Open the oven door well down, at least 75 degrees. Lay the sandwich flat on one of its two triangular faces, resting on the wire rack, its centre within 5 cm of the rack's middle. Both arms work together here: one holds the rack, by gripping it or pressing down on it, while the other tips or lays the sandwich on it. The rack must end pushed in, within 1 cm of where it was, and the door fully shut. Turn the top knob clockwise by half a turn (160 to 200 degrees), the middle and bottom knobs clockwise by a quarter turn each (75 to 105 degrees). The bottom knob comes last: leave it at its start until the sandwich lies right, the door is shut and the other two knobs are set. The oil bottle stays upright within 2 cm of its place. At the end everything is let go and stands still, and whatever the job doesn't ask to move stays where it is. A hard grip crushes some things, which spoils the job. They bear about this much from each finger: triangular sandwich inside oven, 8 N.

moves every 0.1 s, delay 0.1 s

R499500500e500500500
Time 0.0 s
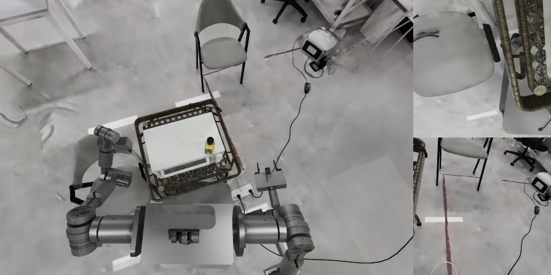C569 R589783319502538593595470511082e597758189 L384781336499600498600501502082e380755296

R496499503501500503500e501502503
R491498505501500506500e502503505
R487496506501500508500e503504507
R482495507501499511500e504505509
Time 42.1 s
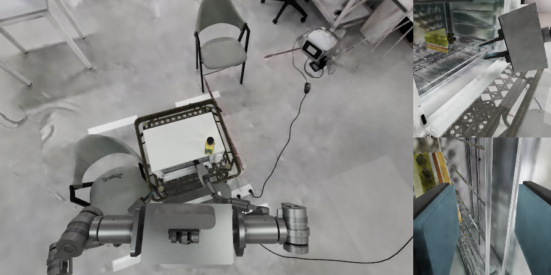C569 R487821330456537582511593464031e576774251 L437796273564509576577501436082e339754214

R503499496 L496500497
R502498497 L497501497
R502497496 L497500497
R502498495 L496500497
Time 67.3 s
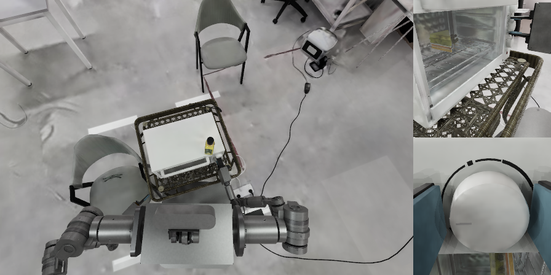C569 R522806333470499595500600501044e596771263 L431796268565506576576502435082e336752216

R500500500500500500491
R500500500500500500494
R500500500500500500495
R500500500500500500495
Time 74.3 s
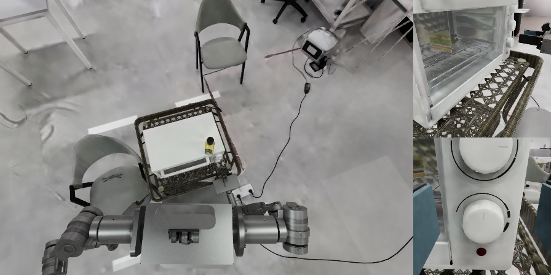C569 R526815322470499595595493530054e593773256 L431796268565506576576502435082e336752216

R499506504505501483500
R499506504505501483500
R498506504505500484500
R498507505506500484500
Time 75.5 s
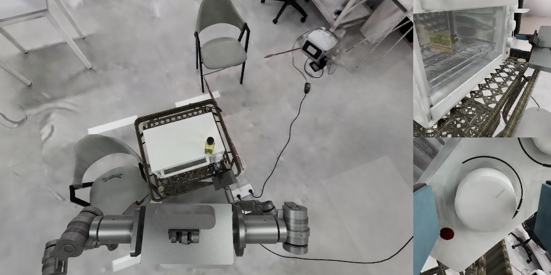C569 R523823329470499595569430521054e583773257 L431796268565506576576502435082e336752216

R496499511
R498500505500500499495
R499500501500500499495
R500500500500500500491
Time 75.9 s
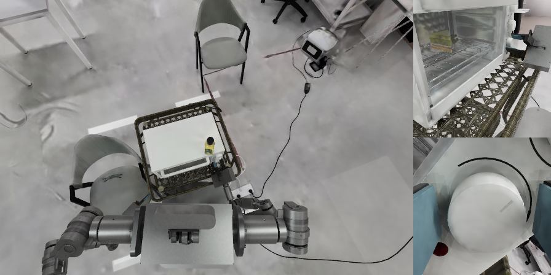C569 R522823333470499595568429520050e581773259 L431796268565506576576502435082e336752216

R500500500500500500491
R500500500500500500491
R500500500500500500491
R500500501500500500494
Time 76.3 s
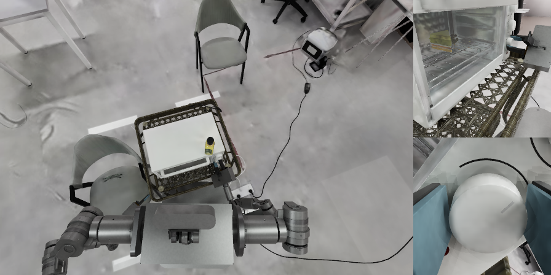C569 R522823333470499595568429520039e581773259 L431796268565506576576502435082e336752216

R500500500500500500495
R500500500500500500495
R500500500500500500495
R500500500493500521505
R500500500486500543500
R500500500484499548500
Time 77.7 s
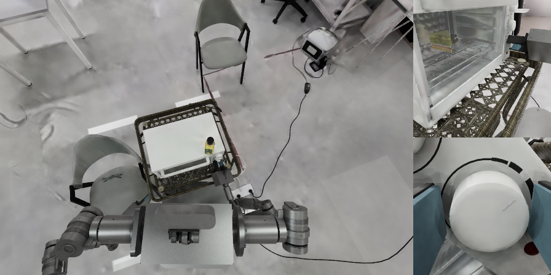C569 R522823333470499595567571522050e581773258 L431796268565506576576502435082e336752216

hold
hold
hold
R502499494
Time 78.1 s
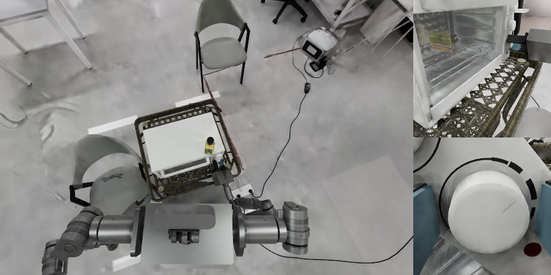C569 R522823333470499595567571522053e582773258 L431796268565506576576502435082e336752216

R504498488
R505499487
R504500489
R503500490
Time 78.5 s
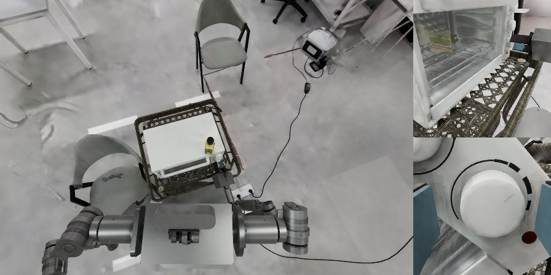C569 R523822329470499595567571522053e584774257 L431796268565506576576502435082e336752216

R503499491
R503499493
R503497493500500500506
R504494490500500500506
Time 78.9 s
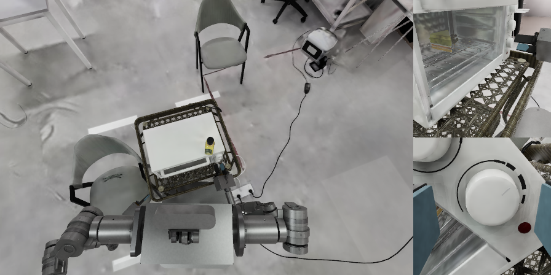C569 R524821326470499595567571522055e586774256 L431796268565506576576502435082e336752216

R504492489
R504492489
R504493489
R503495492
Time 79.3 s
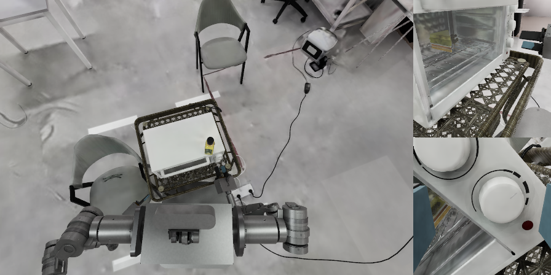C569 R525818321470499595567571522059e591774255 L431796268565506576576502435082e336752216

R502498496
hold
hold
hold
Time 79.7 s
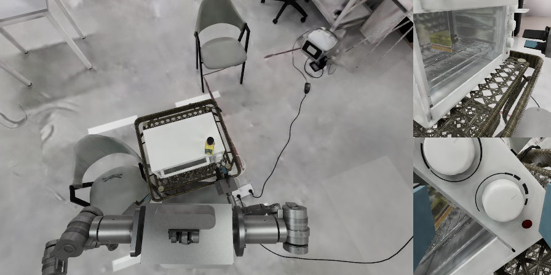C569 R526817319470499595567571522059e592774254 L431796268565506576576502435082e336752216

hold
hold
hold
hold
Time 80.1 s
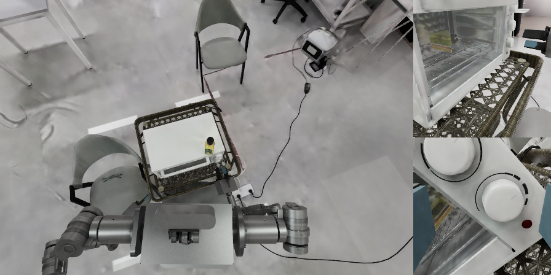C569 R526817319470499595567571522059e592774254 L431796268565506576576502435082e336752216

hold
hold
hold
hold
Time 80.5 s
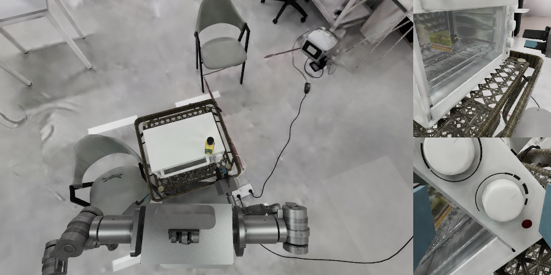C569 R526817319470499595567571522059e592774254 L431796268565506576576502435082e336752216

hold
hold
hold
hold
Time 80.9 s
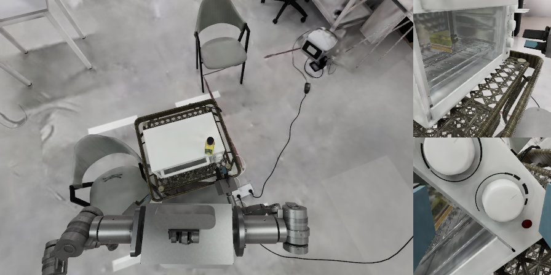C569 R526817319470499595567571522059e592774254 L431796268565506576576502435082e336752216

done
